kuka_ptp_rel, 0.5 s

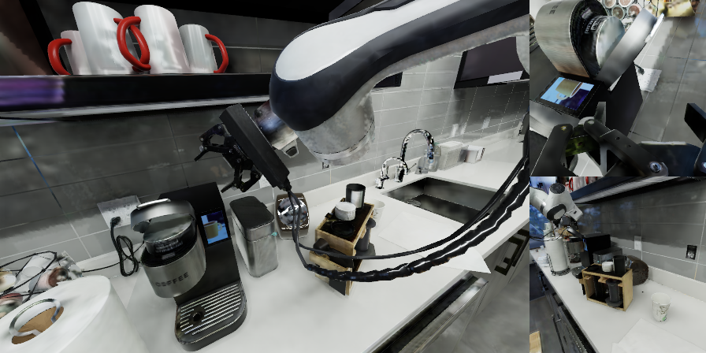R joints 44 2 1 -103 39 160 41, 538 537 436, 42 75 -52, 25 45 86, 87. Camera 147 519 550, 90 -26 -34, -31 -94 -11

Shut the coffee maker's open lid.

PTP_REL {A1 0.69, A2 -0.03, A3 -0.68, A4 0.00, A5 0.01, A6 -0.03, A7 0.02}
